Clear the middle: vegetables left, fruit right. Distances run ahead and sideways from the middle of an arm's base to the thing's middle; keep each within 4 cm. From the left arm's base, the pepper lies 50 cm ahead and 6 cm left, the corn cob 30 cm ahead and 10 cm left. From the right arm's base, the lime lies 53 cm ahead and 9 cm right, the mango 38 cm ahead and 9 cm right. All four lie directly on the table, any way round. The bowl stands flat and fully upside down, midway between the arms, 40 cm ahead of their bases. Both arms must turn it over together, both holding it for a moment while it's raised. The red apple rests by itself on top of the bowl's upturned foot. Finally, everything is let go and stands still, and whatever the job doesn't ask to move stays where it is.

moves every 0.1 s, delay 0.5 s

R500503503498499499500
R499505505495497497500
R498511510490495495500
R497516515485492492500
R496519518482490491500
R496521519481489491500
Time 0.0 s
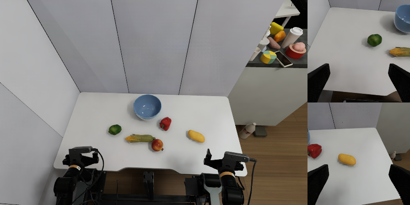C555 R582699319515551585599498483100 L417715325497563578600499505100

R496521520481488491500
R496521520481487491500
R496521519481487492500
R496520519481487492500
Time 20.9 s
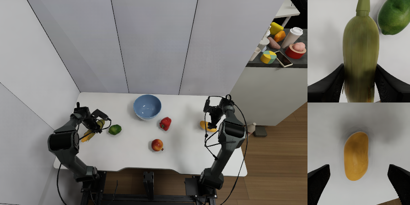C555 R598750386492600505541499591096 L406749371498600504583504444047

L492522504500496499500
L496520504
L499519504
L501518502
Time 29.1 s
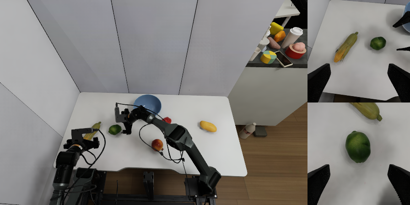C555 R450746378445583509485480597096 L416711340493575566600502508097

R485501499500500504500
R488500500500500503500
R491499500
R494499500
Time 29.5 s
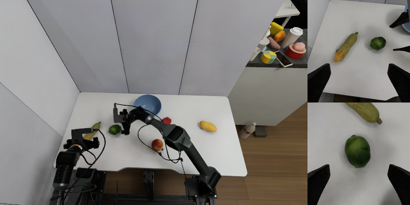C555 R447747377444582509486480597096 L416711340493575566600502508097

R495499499
R495499499
R495499499
R496500499
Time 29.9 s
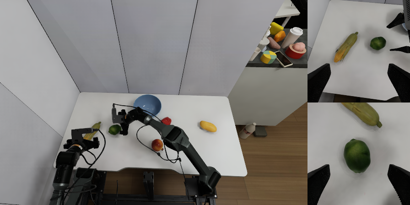C555 R445747378443581509486480597096 L416711340493575566600502508097

R497500499
hold
hold
hold
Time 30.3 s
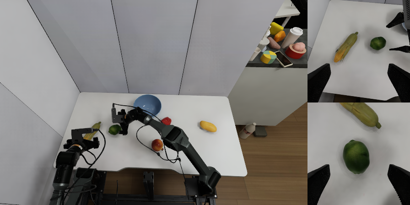C555 R444747378442581509486479597096 L416711340493575566600502508097

hold
R494508500501502501500
R489517498500504501500
R483529499500504500500
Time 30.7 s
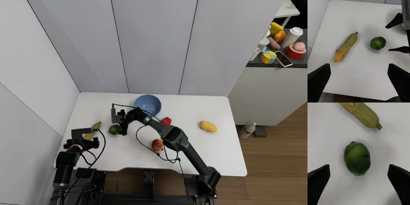C555 R444748377442581508486480597096 L416711340493575566600502508097

R480536500
R483533503
R488527504
R493519503
R495514502
R499509500501499498460
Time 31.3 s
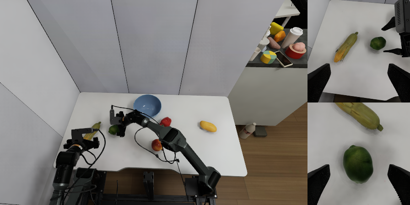C555 R438755377440580510490481598096 L416711340493575566600502508097

R501505499501499498460
R503503499500499498460
R503502500500499498460
R503502500501499498460
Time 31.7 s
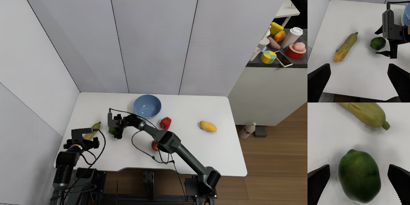C555 R434762378440579511491480598096 L416711340493575566600502508097

R504502500501499498460
R506494501
R507485501
R509475501
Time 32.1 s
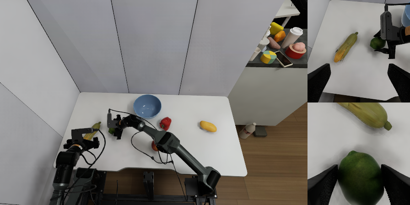C555 R433763378440579511491480598069 L416711340493575566600502508097

R510467503
R509469504
R509475505
R507487504
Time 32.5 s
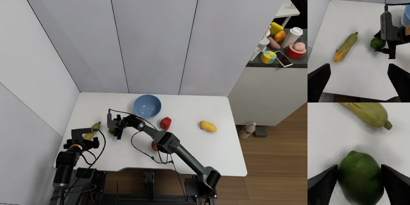C555 R434763378441580511491480597069 L416711340493575566600502508097

R506495504
R505499503
R504499503
R504499503
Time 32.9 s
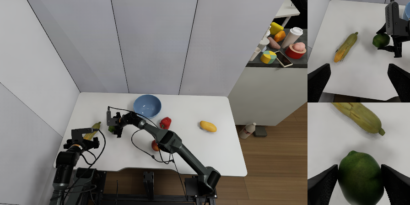C555 R435754377441580511489479597069 L416711340493575566600502508097

R504498504
R503498503
R502498502
hold
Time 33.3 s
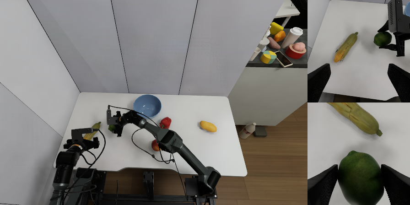C555 R436752378441580511489479597069 L416711340493575566600502508097

hold
hold
hold
hold
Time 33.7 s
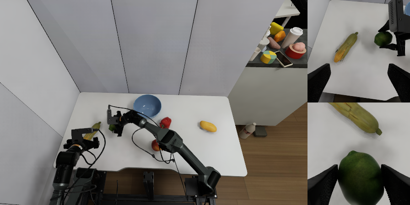C555 R436751378441580511489479597069 L416711340493575566600502508097

hold
hold
R511495503499504498505 L503501501500502500500
R521490507498507497500 L506501502499504500500
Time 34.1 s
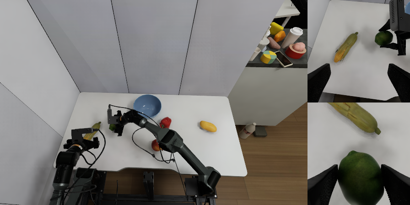C555 R437751379441580511490479597069 L416711340493575566600502508097

R530483510497511496500 L509503504499506500500
R535479515498513497500 L511504505498507500500
R537478517499514497500 L513505506497508500500
R524484513500510499500 L509504505498506500500
R524485512501510499500 L511504507498506500500
R528485513501512499500 L514505508497508500500
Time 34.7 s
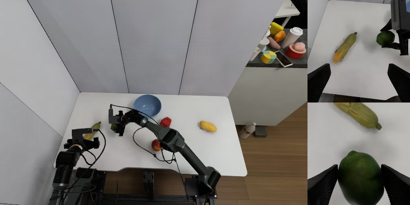C555 R441750378445582511493482598069 L417711340495575566600502506097

R533482513501513499500 L517506509496510500500
R524485512501510500500 L512504508498507501500
R525485514502511500500 L513504509498507501500
R530486514502512500500 L517505509497508501500
